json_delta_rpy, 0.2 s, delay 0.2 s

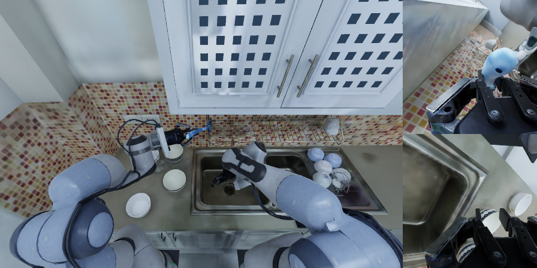R 343 -47 210, -8 55 -83, -50 70 51, 38. L 501 51 464, 24 -97 7, -54 -19 -82, 24. Camera -103 11 1077, 69 1 -72, 0 -100 -2

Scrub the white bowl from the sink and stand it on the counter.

{"right": {"position": {"x": 2.1, "y": -26.1, "z": 1.4}, "rotation": {"roll": -2.5, "pitch": -0.1, "yaw": -3.0}}, "left": {"position": {"x": -4.6, "y": -24.1, "z": -4.3}, "rotation": {"roll": 1.9, "pitch": -4.1, "yaw": -0.8}, "grip": 0.00}}
